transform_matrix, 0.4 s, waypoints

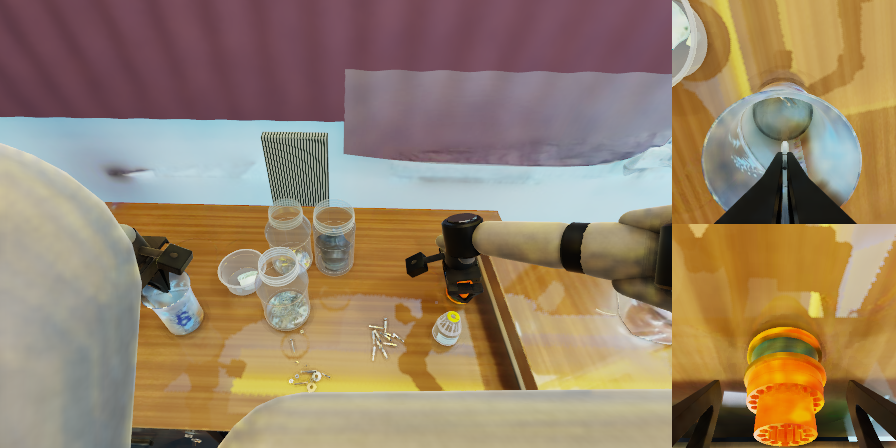R 490 -224 42, -3 -28 -96, 100 -7 -1, 79. L 429 391 129, -5 -20 -98, -97 24 0, 3. Base. Camera 64 58 672, 70 0 -71, -1 -100 0
right matrix: 0.061 0.998 -0.027 0.490 0.957 -0.066 -0.281 -0.224 -0.283 -0.009 -0.959 0.042; gripper: 0.079
left matrix: -0.235 -0.970 -0.055 0.429 -0.949 0.241 -0.202 0.391 0.209 0.004 -0.978 0.129; gripper: 0.003
base: 0.000 0.000 0.000

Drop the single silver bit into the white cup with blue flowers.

right matrix: 0.061 0.998 -0.028 0.490 0.957 -0.066 -0.281 -0.225 -0.282 -0.009 -0.959 0.036; gripper: 0.080
left matrix: -0.235 -0.970 -0.057 0.428 -0.949 0.242 -0.201 0.389 0.209 0.007 -0.978 0.117; gripper: 0.000
